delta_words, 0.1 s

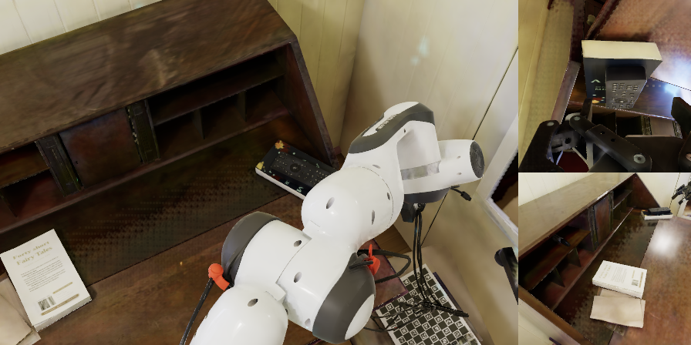R 185 1110 739, -62 70 36, -50 0 -87, 84. Camera 1198, 0 83 56, 100 0 0

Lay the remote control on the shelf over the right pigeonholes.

R left 20 down 21 away 11 tipaway 0
